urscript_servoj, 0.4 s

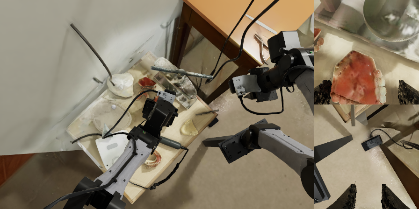R joints -24 66 52 -77 -10 -96, 159 -347 120, 4 16 -99, 95 -31 -1, 29. L joints -59 115 61 5 -10 -6, 272 -90 16, 47 -47 -75, -74 -67 -6, 71. Camera 145 2 775, 17 -9 -98, -46 -89 0
servoj([-0.4170, 1.1566, 0.9148, -1.3514, -0.1669, -1.6812]) # right
rq_move(176) # right
servoj([-1.0305, 2.0084, 1.0726, 0.0835, -0.1770, -0.1077]) # left
rq_move(61) # left

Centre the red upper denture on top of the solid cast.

rq_move(173) # right
servoj([-1.0201, 2.0249, 1.0827, 0.0913, -0.1718, -0.0997]) # left
rq_move(60) # left
